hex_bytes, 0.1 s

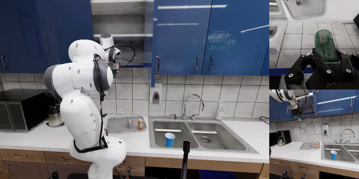R -185 146 1052, -2 75 67, -100 -1 -2, 59. Camera 736, 0 27 96, 100 0 0

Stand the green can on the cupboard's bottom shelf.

73A80C708800800800CAF
